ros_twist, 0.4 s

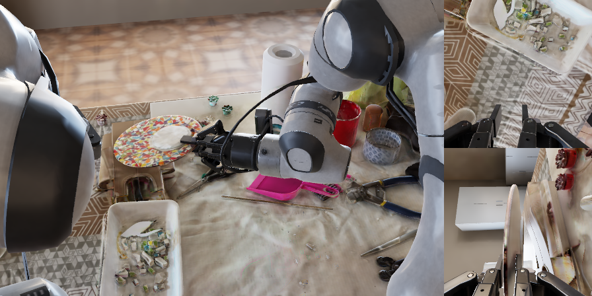R 610 -9 115, 51 85 -13, -9 -10 -99, 16. L 376 260 179, 0 2 -100, -92 -38 0, 30. Camera -349 82 887, 76 -13 -63, -17 -99 0

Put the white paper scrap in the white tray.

right_twist: {linear: {x: 0.093, y: 0.065, z: -0.006}, angular: {x: -0.02, y: 0.01, z: -0.28}}
right_gripper: {position: 0.000}
left_twist: {linear: {x: 0.000, y: 0.001, z: 0.001}, angular: {x: 0.00, y: 0.00, z: 0.00}}
left_gripper: {position: 0.030}
